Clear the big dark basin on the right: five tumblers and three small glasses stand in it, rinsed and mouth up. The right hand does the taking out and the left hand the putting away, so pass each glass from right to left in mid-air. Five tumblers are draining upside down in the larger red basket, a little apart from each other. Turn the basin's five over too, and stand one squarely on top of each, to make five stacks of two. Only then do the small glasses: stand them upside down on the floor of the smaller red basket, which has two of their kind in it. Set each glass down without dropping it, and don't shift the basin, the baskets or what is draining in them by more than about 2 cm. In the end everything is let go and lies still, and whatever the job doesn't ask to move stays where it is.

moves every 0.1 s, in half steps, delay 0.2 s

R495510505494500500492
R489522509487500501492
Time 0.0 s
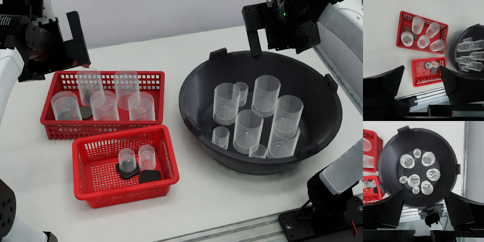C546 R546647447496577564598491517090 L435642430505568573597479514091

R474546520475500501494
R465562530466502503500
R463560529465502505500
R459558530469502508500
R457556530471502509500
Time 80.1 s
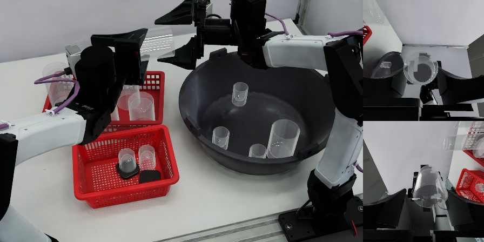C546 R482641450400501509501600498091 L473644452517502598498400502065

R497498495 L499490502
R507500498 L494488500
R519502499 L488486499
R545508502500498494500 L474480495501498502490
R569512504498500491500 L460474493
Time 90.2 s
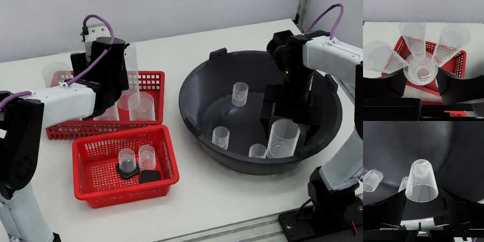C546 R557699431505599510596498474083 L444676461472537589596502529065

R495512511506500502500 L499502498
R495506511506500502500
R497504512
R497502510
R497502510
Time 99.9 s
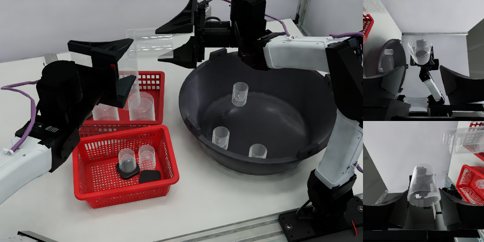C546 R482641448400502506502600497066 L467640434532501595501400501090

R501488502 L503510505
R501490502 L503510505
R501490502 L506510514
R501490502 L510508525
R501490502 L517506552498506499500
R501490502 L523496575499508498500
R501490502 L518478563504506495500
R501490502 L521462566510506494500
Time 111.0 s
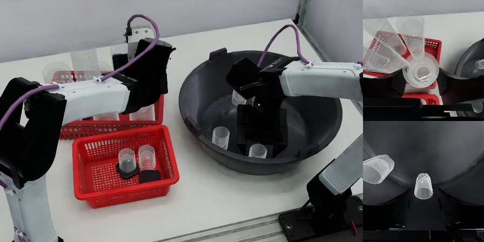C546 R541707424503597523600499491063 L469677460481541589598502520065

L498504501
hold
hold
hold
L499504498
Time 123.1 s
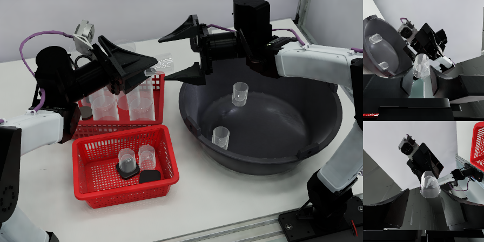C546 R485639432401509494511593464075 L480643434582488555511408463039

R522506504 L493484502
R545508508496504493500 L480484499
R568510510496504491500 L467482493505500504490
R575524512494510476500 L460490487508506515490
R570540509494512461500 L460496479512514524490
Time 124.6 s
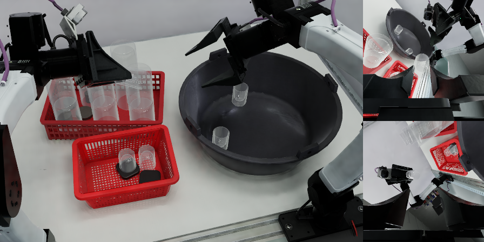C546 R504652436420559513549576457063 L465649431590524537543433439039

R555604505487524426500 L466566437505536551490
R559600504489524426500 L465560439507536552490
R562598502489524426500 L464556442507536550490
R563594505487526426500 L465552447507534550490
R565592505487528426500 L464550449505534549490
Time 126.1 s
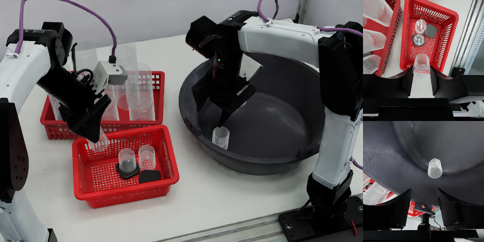C546 R514691441502598520573512432063 L449679417550586510539489408039

R553540479491508466500 L495534486504512516490
R551534481492506469500 L497526487505510514490
R551530479491506471500 L500520485503510511490
R549528478491504473500 L500518484501510511490
R549526478491504473500 L500518484502510509490
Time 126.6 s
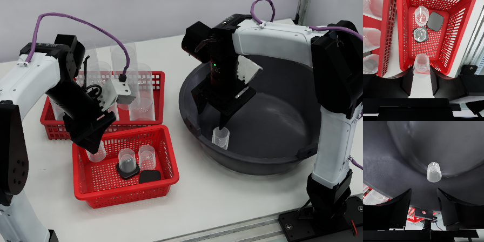C546 R514693441507598520571509430063 L448687417540591511534496406039

R551526479491504473500 L500518484500508508490
R551526479491504473500 L501518482500508508490
R549526478491504473500 L503510482498506506490
R549526478491504473500 L501506482499506504490
R549526478491504473500 L501502480
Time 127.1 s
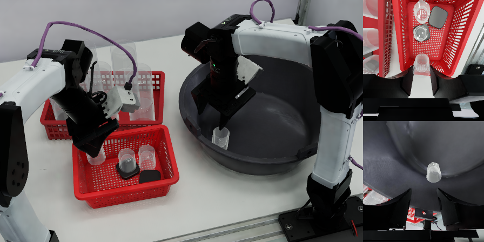C546 R514693441507598520571509430063 L447690417535593512530500405039

R549526478491504473500 L501502480
R549526478490504475500 L502502478496504501490
R545524481492502477500 L504502478494504498490
R541520480491502479500 L504502476494504498490
R541520480493502479500 L504502476494504498490
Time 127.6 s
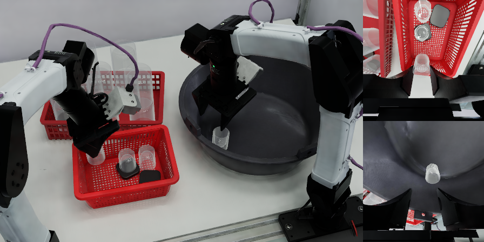C546 R515694441509598520571508430063 L447690418534593513530502405039

R538520481493502479500 L504502476494504498490
R538520481493502481500 L504502476494504498490
R538520481491502481500 L504502476494504498490
R538520481491502481500 L504502476494504498490
R539520480491502481500 L504500478494502498490
R538520481491502481500 L503498482
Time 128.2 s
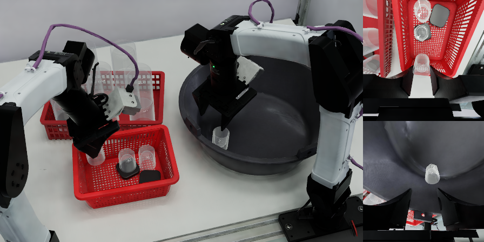C546 R515694441510597520571507430063 L447690417534593512530502405039

R538520481493502481500 L502500486
R538520481491502481500 L502500486494500498490
R538520481493502481500 L502502486494500498490
R539520480491502481500 L502502486494500498490
R538520481493502481500 L502502486494500498490
R538520481491502481500 L503500488494500498490
R538520481491502481500 L503500488
R539520480491502481500 L503500490
R538518481493502481500 L503500490
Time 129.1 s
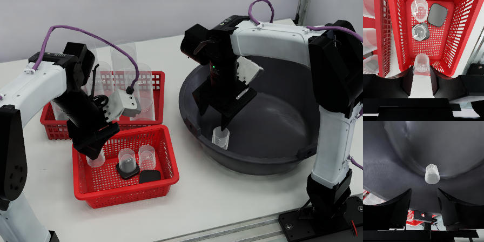C546 R515694441510597520571507430063 L447690416534593512529501404039

R538518481493502481500 L502500492
R538518481493502481500 L502500492
R538518481493502481500 L502500492
R538518481493502481500 L502500492
R534516482492502483500 L502500492
R524512488495502488500 L502500492
R514506494496502493500 L504500495
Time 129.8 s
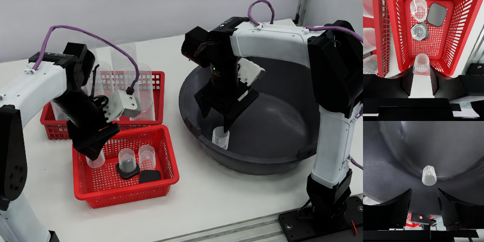C546 R519695440515597518571502429063 L447690415534593511529501404039

R507504496 L503500497
R505504497
R504504499
R502502501
hold
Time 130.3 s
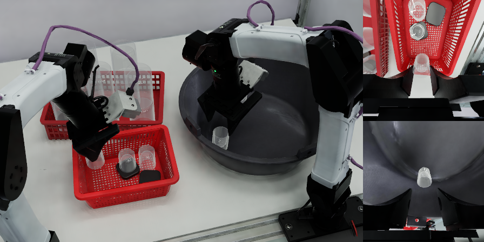C546 R520696439517597517570500429063 L447690415534594510529500404039

hold
hold
hold
hold
hold
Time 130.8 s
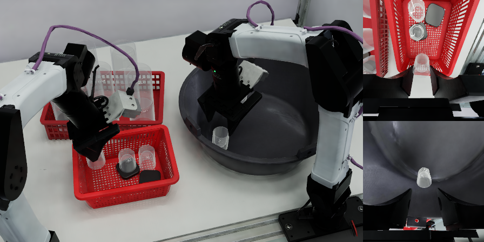C546 R520696439518597516570499429063 L448690415535593510529500404039

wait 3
R498502501 L503506505
R498506501 L506512508
R496516501 L509530513
R496526501 L512548518
R496536499 L510562517
R496540499 L505566518
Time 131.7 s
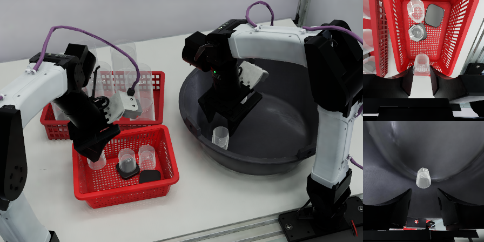C546 R520697439519597515570498428063 L448692415535593509528499404039

R494534500 L505556520
R491528502 L504544522507498498490
R491524502 L504538522507498498490
R493522502 L503534519
R494522500 L503532518
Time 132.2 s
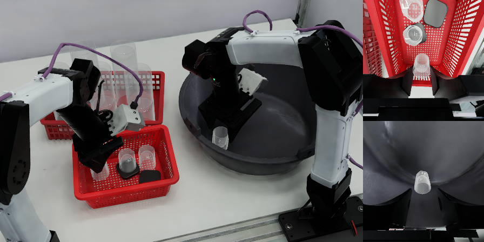C546 R521703438519597515570497428063 L449701415535593509528498404039

R494520500 L503530518
R496518499 L502524515
R496516499 L503524513
R496518499 L501526511
R496514499 L501524511
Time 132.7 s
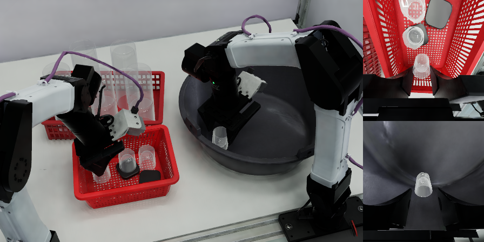C546 R520705439519597515570497428063 L449704415535593510528500404039

R496512499 L501520511
R497510497 L501514513
R497508497 L501512511
R497508497 L501512511
R497508497 L502512509
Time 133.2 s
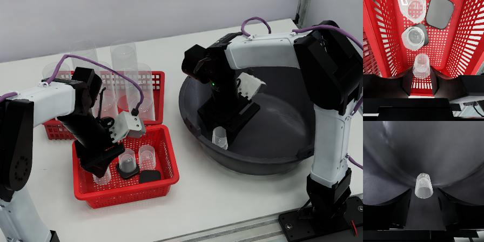C546 R520706439519597515569498428063 L449706415535593510528500404039

R499508498 L502512509
R497508497 L500512508
R499508498 L500512508
R499506498 L500512508
R499506498 L500512508
R499506498 L500512508
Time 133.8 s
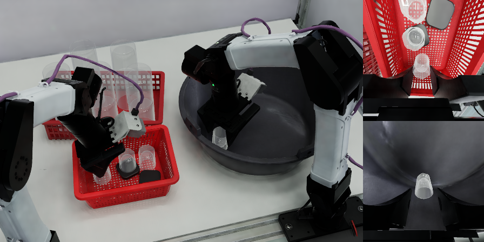C546 R520706439519597515570498428063 L449706416535593510528500404039

R499504498 L500510506
R499504498 L501506504
R499504498 L501504502
R499504498 L501504502
R499504498 L499504504
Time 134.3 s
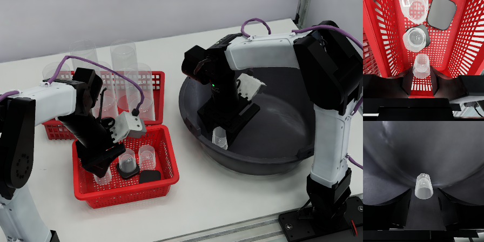C546 R520706439519597515570498428063 L449707416535593510528500404039

R499504498 L499504504
L499504504
L501504502
L501504502
L501504502
L499504502
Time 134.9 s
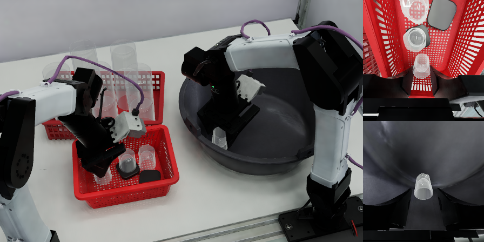C546 R520707438519597516570498429063 L449707416535593510528500404039

L499504502
L499504502
L499504502
R500500500500500500460 L499504502500500500514
R500500500500500500460 L499504502500500500512
R500500500500498500460 L499504502500500500512
R500500500500498500461
R500500500500498500461 L499494498
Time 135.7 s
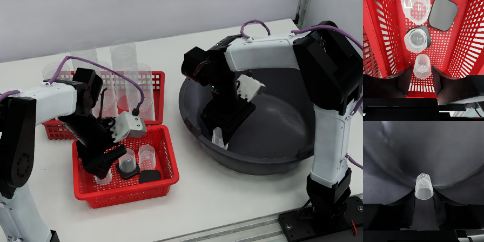C546 R520707438518597516570498429040 L449708417535593510529500404050

R500500500500500500461 L499494496
L499494496
R500486500 L499480496
R500472500 L499468496
R498436499500496506490 L499432496
R496398501503494513490 L501394498
R485356502504490530490 L503356505503500497500
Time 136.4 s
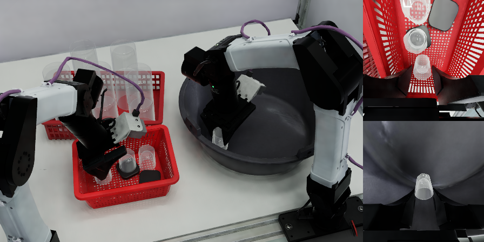C546 R520706438519597515570497429040 L449708416535593509529498404050

R477326500504486545490 L504338499502498494500
R481360493502486540490 L500380484497498495500
R478364488499484543490 L503394474488490484500
R470370479496480545490 L507398467480484474500
R460374481496478553490 L515398477480476461500
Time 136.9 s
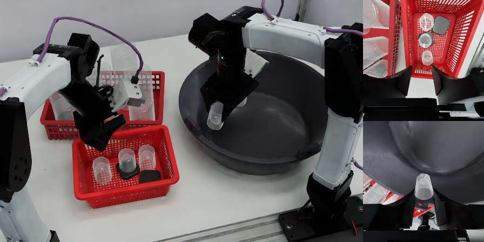C546 R517684439502598520573513433040 L451686420539591513529501404050

R450372484502478563490 L525406486482474453500
R449392480503476565490 L532434482476474450500
R445406481504476568490 L534446482475474448500
R437414489507474572490 L538442490477474446525
R434420490509474573490 L538438496480474445525
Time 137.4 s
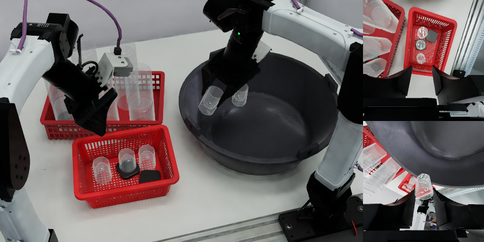C546 R511669436475595516573530439040 L453673420557581513542484410050

R434418490509474575490 L540436498482472443519
R430412491510472575490 L539434502484472444500
R429404493512472578490 L540434507486472444500
R431400494516472579490 L539434502489472443500
R434396492515472581490 L537430502491472444500
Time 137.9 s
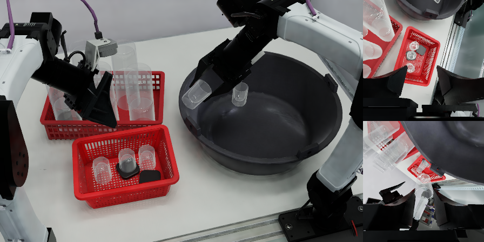C546 R503663434445582512565552445040 L458666421576562516549460422075

R436392491515472581490 L534424503493472442500
R436386491515474583490 L533420509493472442500
R439382489517474583490 L534422513493472442500
R443380489517474583490 L531422515493472444500
R446376485518472586490 L530418519494472445500
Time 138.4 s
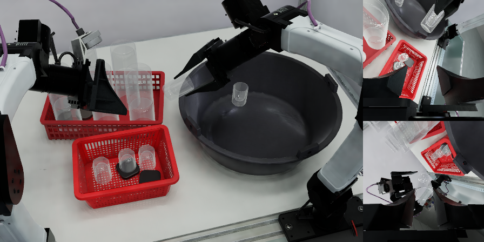C546 R494658433420559506549572451040 L463660421588539527547438437075

R457378484519472584490 L528412520496472445500
R467384483520472580490 L527410522498474446500
R480394482519474565490 L519420520503480459500
R490406483521478551490 L518420517506482462500
R496424484519480538490 L516426517507482469500
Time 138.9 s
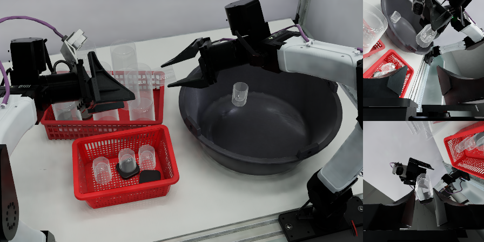C546 R486650434404528502524586454040 L467654422590516540535419453075

R500442484517482529490 L515436514506478471500
R502456484512484524490 L511442513507480475500
R504462486511486520490 L508444515505478472500
R504464486512488516490 L506444514506474471500
R503464488513488514490 L506446514503472468500
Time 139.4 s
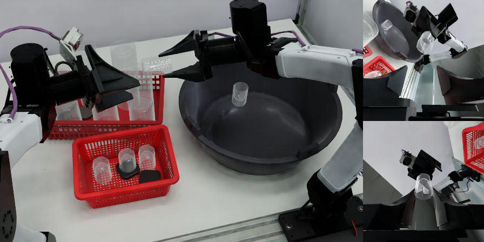C546 R485645433401516499515589458040 L470648423589503546525413457075

R505466489511490513490 L503448513507476475500
R505468489511490513490 L498448514507476475500
R505466489511490513490 L496452514507476475500
R505468489511490513490 L495460509508480479500
R505470489511490511490 L495462509509482484500
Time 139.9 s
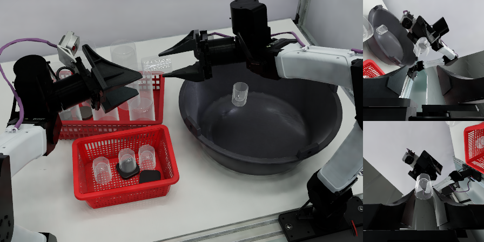C546 R485644433401515498515590458040 L472646424584494554516408464075

R505470489511490511490 L493460511513486489500
R505470489511490511490 L494462509512488493500
R505470489511490511490 L494468507512490495500
R505470489511490511490 L495472505511490497500
R505470489511490511490 L495472505511490497500
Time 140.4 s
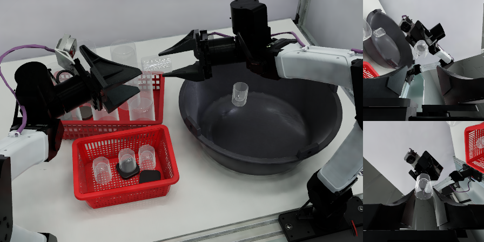C546 R485644433401515498514590458040 L472645424582490556513407465075

R505470489511490511490 L495472505511490497500
R505470489511490511490 L495472505511490497500
R505472489511490511490 L495474505511490497500
R504476493510492509490 L495474505511490497500
R502482494507496506490 L496476505509492496500
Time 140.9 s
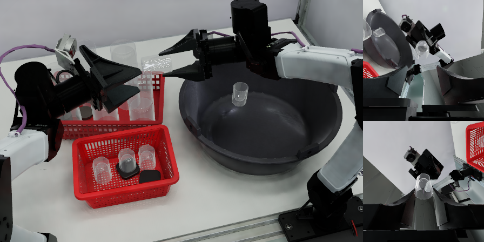C546 R485643432401513496514591460040 L472644425582489557513407465075

R501486498505498504490 L496480505507492498500
R500488500 L498484506507494498500
R501488502 L499484504507494498500
R499488502 L499484504507494498500
R499488502 L499484504507494498500
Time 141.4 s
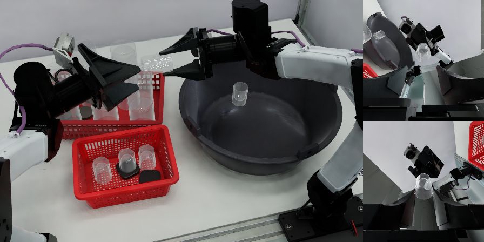C546 R485642431401512494513591461040 L472643425581488558513408463075

R499488502 L497484503507494498500
R499488502 L497484503507494498500
R499488502 L497484503507494498500
R499488502 L497484503507494498500
R499488502 L497486503505494497500
R499488502 L497486503505494497500
R499488502 L498486501504496499500
R499488502 L499488502504496499500
R499488502 L499490502
R500488500 L499490502
R500490500 L499490502
R500494500 L499490502
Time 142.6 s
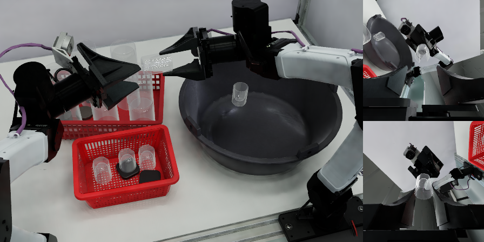C546 R485641431401511494513592462040 L471643425580487559513408462075

L499490502
L499490502
L499492502
L498494501
L499496502
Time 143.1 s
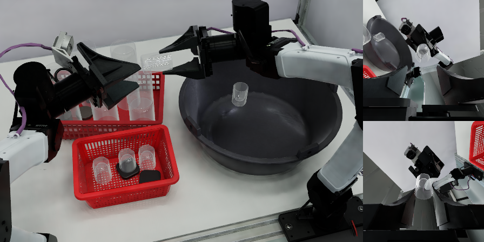C546 R485641431401511494512592462040 L471642425579487559513408462075

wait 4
L503496505
L508494508
L519490522501504502500
L530486535
L539484546501504504500
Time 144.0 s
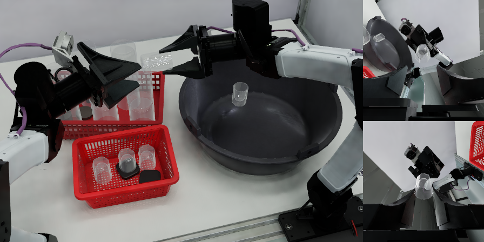C546 R485640431401511494512592463040 L473642425579486559512408462075

L543488547
L533494538
L522498533
L510500525499496504460
L503500519499496504460
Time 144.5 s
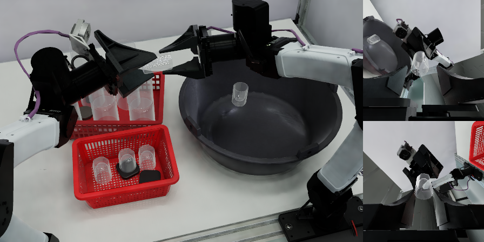C546 R485640431401511494512592463040 L480639431581486556512409461075

L502500515499498504460
L501500513499500502461
L501500513499498502462
L501500513499500502462
R500500500500500500536 L501500513
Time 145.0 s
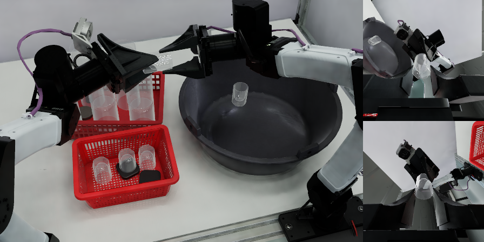C546 R485640431401511494512592463040 L480639432581487557512409461040

R500500500498500499536 L501500513
R500500500500500500535 L501500513
R500502500498500499505 L501496511
R500506500 L500492508
R502506501 L499490504
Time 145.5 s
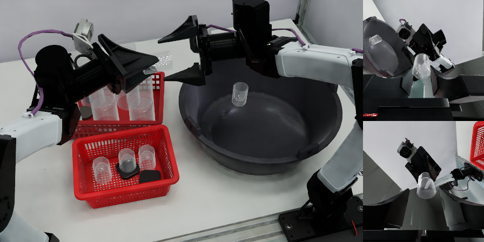C546 R485639431401510494511593464075 L480641433581488558513408463040

R502506501 L499492502
R510508501 L494492500
R520508503 L488492499
R545510508497500495500 L475490493503500503490
R569512513500500492500 L464490488503500505490
R576528519508498479500 L460498481498498516490
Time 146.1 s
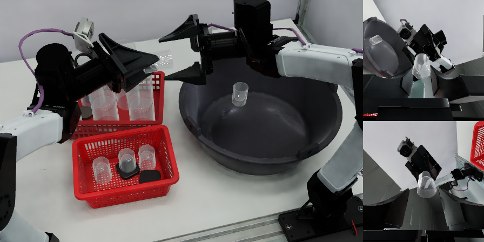C546 R487639432401509494510593465075 L480641433581489558513408463040

R573544522513496466500 L462504471493496525490
R560562529518494455500 L471522461486496538490
R557582534520492449500 L476536460481496547490
R555612542516494442500 L473556462476494551490
R557628543513494439500 L470576465469492554490
